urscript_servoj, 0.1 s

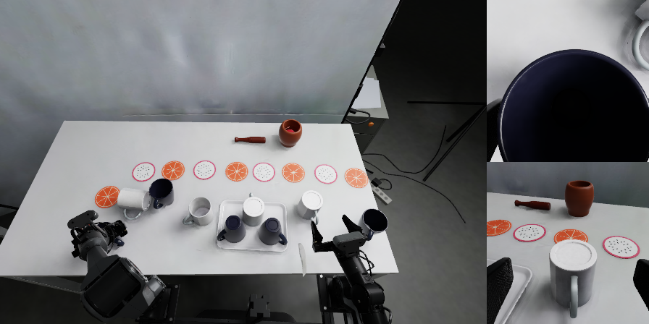R joints 10 0 1 21 18 -22, 179 -261 172, 96 16 -22, 17 -99 0, 100. L joints 51 75 -32 -5 27 16, 189 485 72, 39 24 -89, 53 -85 0, 100. Camera -94 26 952, 55 -2 -84, -4 -100 0
servoj([0.1771, 0.0083, 0.0092, 0.3631, 0.3182, -0.3819]) # right
rq_move(0) # right
servoj([0.8954, 1.3139, -0.5543, -0.0895, 0.4642, 0.2728]) # left
rq_move(0) # left

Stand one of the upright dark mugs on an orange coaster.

servoj([0.8954, 1.3139, -0.5534, -0.0895, 0.4642, 0.2728]) # left
